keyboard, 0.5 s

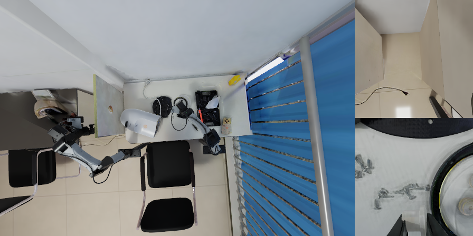R 6 1150 116, -32 94 10, 24 -2 97, 16. L -639 888 -3, -1 88 48, 100 -1 4, 98. Camera 1207, -1 100 5, 100 1 0

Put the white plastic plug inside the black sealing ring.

R> d17 r10 w56 q5 x16
